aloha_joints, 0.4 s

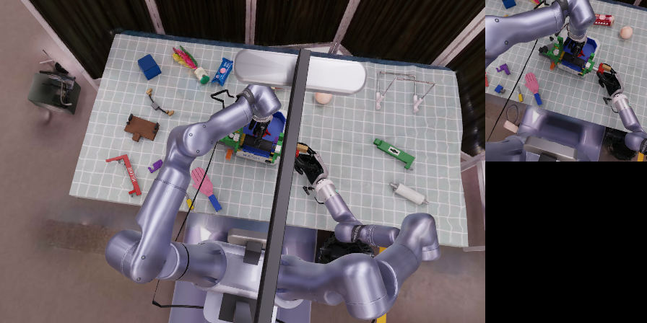R joints 30 -96 8 -85 -73 50 87, 385 -105 123, 43 69 58, 84 -7 -54, 56, tips -33 87 123, -48 132 140, -41 79 80, -55 82 68, -71 77 58. L joints -105 -94 -24 -36 71 -64 -31, 394 19 138, -72 -14 -69, 70 -10 -71, 35, tips 10 99 124, 30 124 149, 33 77 94, 46 80 80, 63 78 73. Camera 20 15 1177, 28 4 -96, 14 -99 0
[-1.839, -1.636, -0.427, -0.630, 1.240, -1.124, -0.543, 0.34, 0.010, 0.099, 0.124, 0.030, 0.124, 0.149, 0.033, 0.077, 0.094, 0.046, 0.080, 0.080, 0.063, 0.078, 0.073, 0.523, -1.671, 0.142, -1.476, -1.281, 0.868, 1.511, 0.55, -0.033, 0.087, 0.123, -0.048, 0.132, 0.140, -0.041, 0.079, 0.080, -0.055, 0.082, 0.068, -0.071, 0.077, 0.058]

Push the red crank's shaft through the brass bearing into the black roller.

[-1.839, -1.636, -0.427, -0.630, 1.240, -1.124, -0.543, 0.14, 0.010, 0.099, 0.124, 0.030, 0.123, 0.149, 0.033, 0.077, 0.094, 0.046, 0.080, 0.080, 0.063, 0.078, 0.073, 0.532, -1.686, 0.151, -1.476, -1.265, 0.864, 1.489, 0.33, -0.033, 0.087, 0.123, -0.048, 0.131, 0.140, -0.041, 0.079, 0.080, -0.055, 0.082, 0.068, -0.071, 0.077, 0.058]
